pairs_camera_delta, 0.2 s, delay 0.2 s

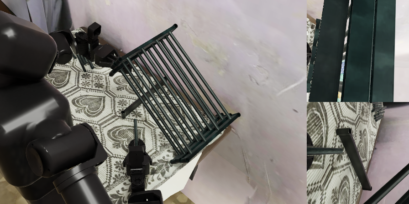R -64 158 1200, -8 -55 83, 100 -6 6, 12. L -96 -127 1223, 83 49 -25, -54 62 -56, 0. Camera 1034, 0 -67 -74

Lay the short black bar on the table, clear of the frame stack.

R: position x=+6 y=+38 z=-28 rotation rx=-0.4 ry=-8.8 rz=-10.5 grip=-12 | L: position x=+0 y=+0 z=+0
